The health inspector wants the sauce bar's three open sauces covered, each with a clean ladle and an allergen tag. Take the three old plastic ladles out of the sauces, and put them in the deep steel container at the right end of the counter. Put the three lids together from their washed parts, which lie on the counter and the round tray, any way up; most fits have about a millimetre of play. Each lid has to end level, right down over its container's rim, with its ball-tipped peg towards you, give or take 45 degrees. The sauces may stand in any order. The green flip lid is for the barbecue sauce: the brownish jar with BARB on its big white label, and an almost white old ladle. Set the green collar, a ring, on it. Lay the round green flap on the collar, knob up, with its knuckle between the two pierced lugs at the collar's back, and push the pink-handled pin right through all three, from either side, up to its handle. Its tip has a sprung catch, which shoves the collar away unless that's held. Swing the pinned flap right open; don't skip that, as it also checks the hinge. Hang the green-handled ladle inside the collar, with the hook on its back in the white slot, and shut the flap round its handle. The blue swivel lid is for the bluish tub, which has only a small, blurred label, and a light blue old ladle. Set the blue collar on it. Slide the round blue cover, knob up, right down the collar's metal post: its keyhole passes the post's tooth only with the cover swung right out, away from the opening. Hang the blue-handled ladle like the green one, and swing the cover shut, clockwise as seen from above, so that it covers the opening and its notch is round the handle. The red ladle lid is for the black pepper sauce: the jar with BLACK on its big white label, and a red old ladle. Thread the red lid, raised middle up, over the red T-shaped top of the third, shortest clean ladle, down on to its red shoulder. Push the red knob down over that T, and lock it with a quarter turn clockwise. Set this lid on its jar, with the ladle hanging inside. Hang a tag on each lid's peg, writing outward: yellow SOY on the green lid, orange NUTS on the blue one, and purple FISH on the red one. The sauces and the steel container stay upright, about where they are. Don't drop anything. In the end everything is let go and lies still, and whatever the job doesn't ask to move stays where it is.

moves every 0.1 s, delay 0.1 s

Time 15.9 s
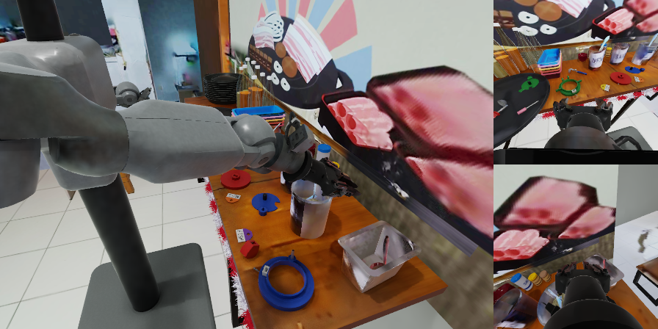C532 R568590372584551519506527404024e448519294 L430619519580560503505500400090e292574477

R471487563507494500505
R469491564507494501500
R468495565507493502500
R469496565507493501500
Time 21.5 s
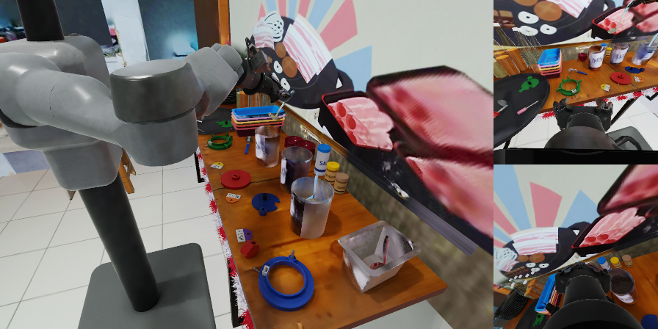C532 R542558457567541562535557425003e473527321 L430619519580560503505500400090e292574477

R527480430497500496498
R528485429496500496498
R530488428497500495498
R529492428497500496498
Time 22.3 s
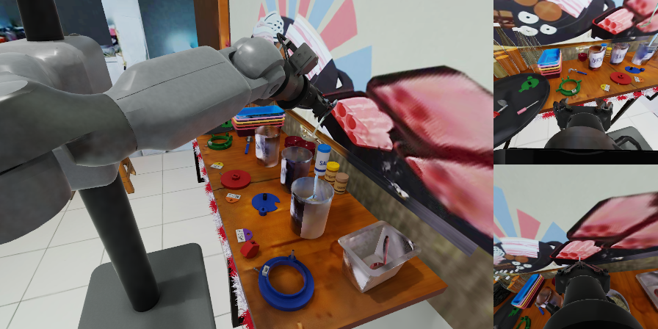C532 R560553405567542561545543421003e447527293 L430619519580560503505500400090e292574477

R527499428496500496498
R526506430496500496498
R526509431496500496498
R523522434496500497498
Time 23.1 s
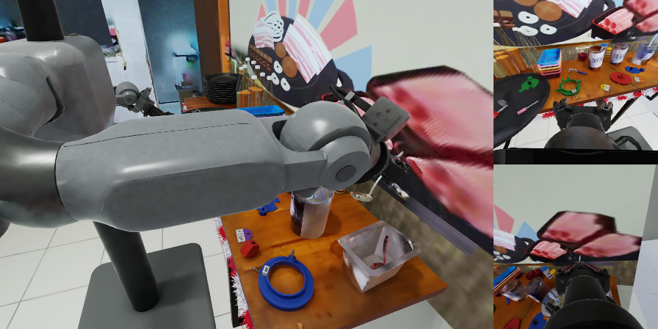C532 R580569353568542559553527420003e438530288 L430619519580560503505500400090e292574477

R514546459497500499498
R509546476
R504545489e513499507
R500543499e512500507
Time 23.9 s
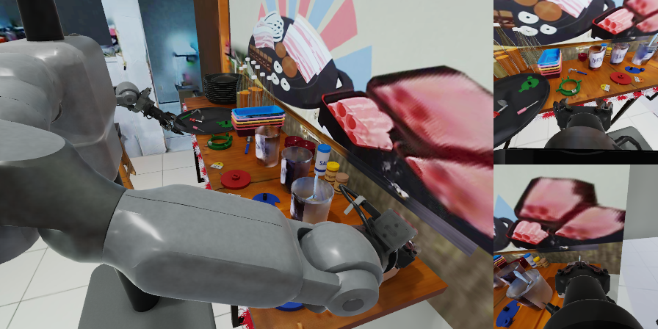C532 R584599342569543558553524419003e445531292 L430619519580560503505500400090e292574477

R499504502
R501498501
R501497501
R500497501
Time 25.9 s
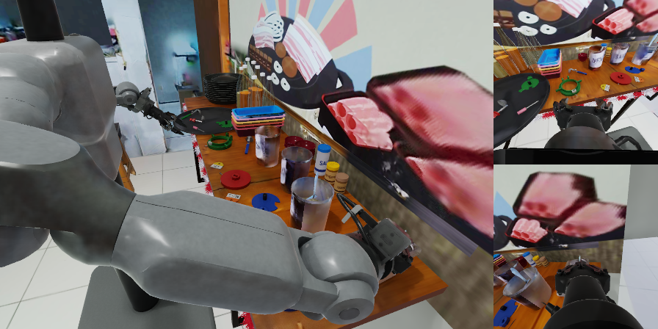C532 R584602342569543558553525419003e447532293 L430619519580560503505500400090e292574477

R499508499
R499509499
R499508500
R499508500
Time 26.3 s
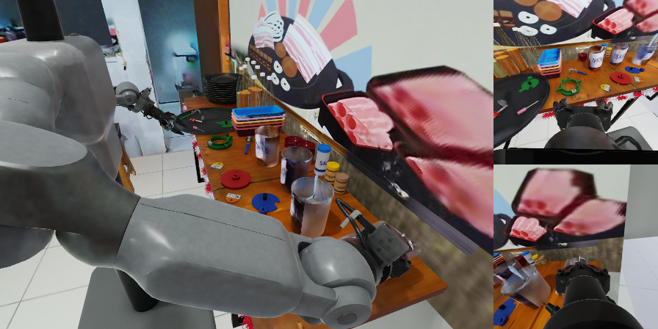C532 R584604342569543558553525419003e447533293 L430619519580560503505500400090e292574477

R499508500
R499509499
R499509500
R499509500
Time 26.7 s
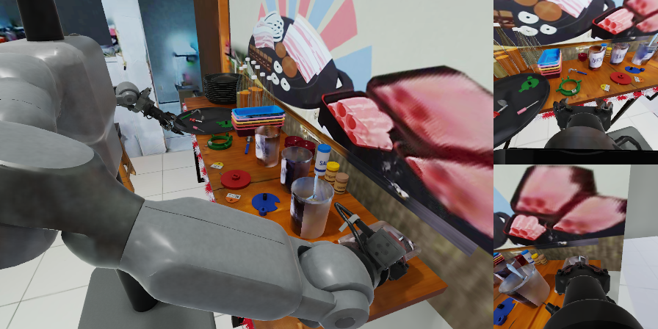C532 R584606342569543558553525419003e448534294 L430619519580560503505500400090e292574477

R499508500
R499508500
R499508500500499500498
R499508500
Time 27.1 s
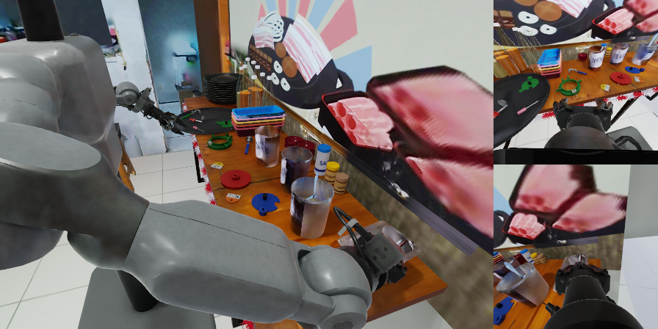C532 R584609342569543558553525419003e449534294 L430619519580560503505500400090e292574477

R500509499
R499509499
R499508500
R499506500
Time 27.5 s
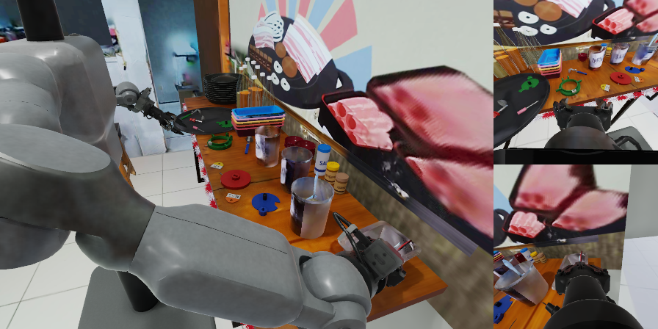C532 R584611342569542559554525419003e450535295 L430619519580560503505500400090e292574477

R500500500
R500500500500500500498
hold
hold
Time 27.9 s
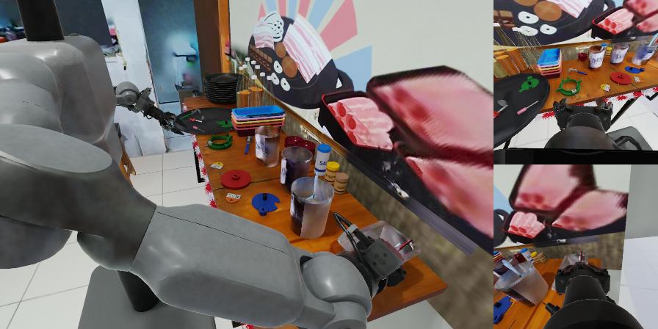C532 R584611342569542559554525419003e450535295 L430619519580560503505500400090e292574477

hold
hold
R500501500500500500522
R500501500500500500522
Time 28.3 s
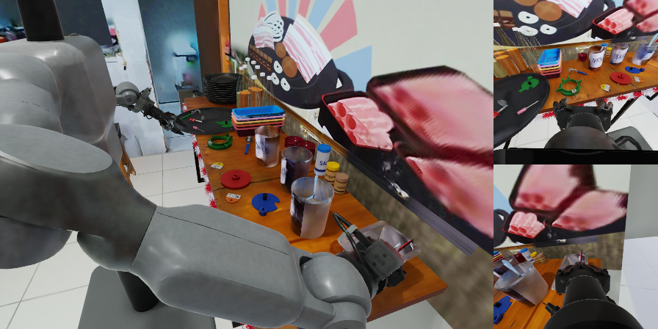C532 R584611342569542559554525419006e450535295 L430619519580560503505500400090e292574477

R500501500500500500517
R499500500500500500505
hold
hold
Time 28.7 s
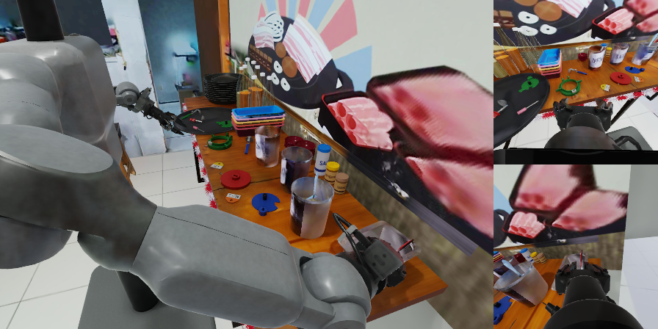C532 R584611342569542559554525420023e450535295 L430619519580560503505500400090e292574477

hold
R494491494
R488482489
R484471483499500500500
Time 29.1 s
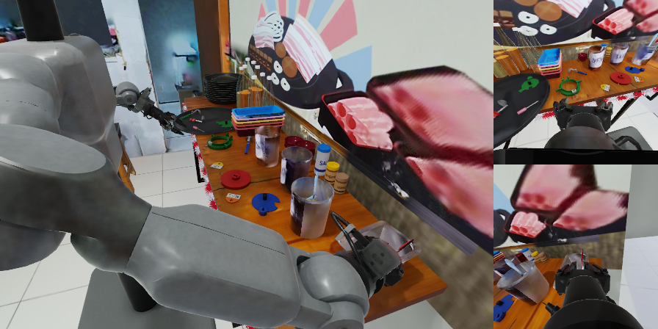C532 R582609341568543559554525420023e447534293 L430619519580560503505500400090e292574477

R482466482499499499500
R484464494495494497500
R484469505490488497500
R488469519486483497500
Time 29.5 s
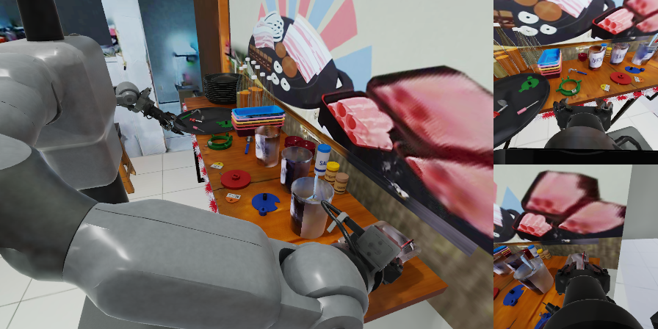C532 R573599339563548562562517424023e440531289 L430619519580560503505500400090e292574477

R491471524483480496500
R493470529483479496506
R493471530483479496506
R494472530483479496507
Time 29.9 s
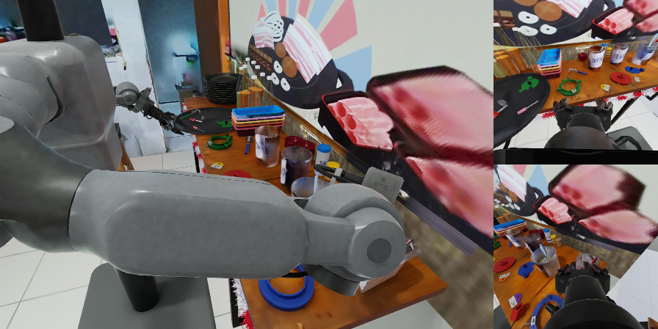C532 R568590348545563563583497444027e443528290 L430619519580560503505500400090e292574477

R493474530482479496500
R493476530482479496500
R492478531482478497500
R491483531482478497505
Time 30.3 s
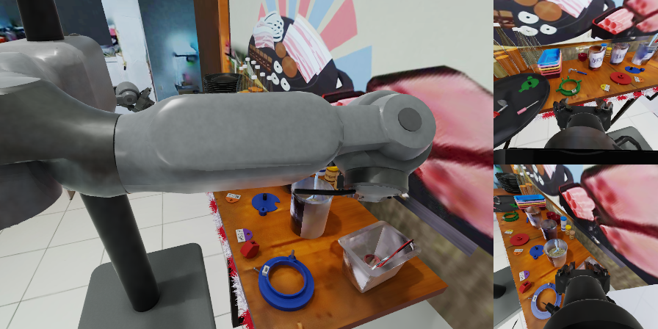C532 R564584357531576557594484470031e449523295 L430619519580560503505500400090e292574477

R492484531482478496505
R490489530481478496505
R490490531481478497500
R489493531481478497500
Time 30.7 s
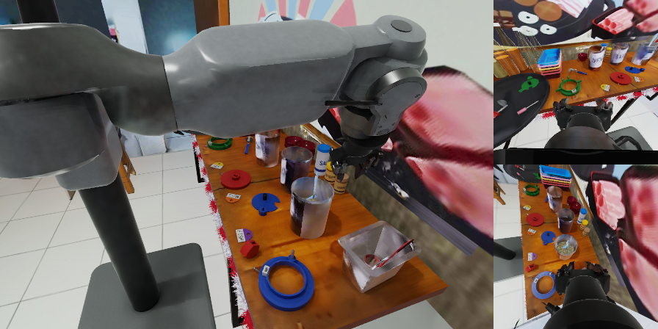C532 R558579368517590541597476511036e459514305 L430619519580560503505500400090e292574477

R490495531481478497500
R488498530481478497505e517469533
R489500530481478497505e516467536
R489500528480478497506
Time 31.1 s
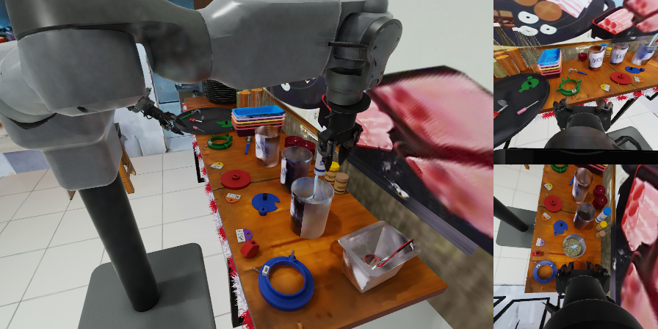C532 R555579378512597523589479541039e466506315 L430619519580560503505500400090e292574477

R489501529480478497500
R489501529482479497500
R489501527483480498500e507470541
R492501520487485498500e503470536
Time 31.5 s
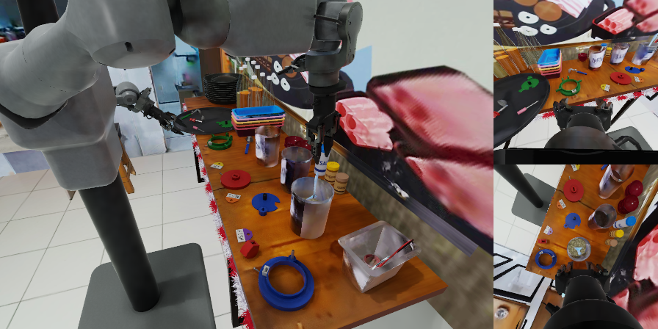C532 R550580388512599501571491570043e470497328 L430619519580560503505500400090e292574477

R496498513489490498500
R498498506494495499500
R500499502
hold
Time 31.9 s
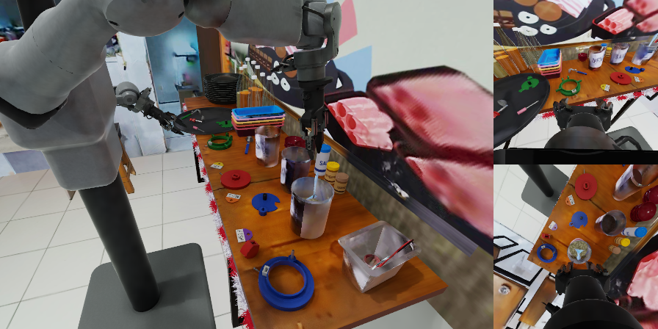C532 R548580393514599491562499579043e472490338 L430619519580560503505500400090e292574477

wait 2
R502510498
R502522497
R501533495
R501536494e503502506
